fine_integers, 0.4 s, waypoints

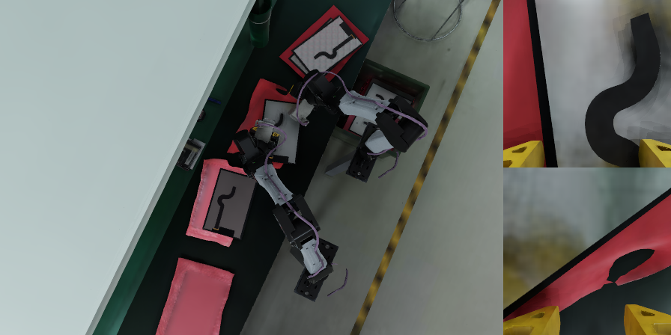R 318 -308 29, 57 -3 -82, 82 -4 57, 34. L 361 -137 23, 1 -72 -69, -99 -11 9, 50. Camera 291 136 1486, 4 -9 -99, -91 -42 0
31786,-30779,2861,19134,18206,5692,3374,36088,-13662,2312,18592,-16004,6935,5046

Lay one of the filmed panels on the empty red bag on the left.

31322,-30393,2181,19241,18459,5524,3435,30771,-13603,2678,18019,-15738,5277,5020
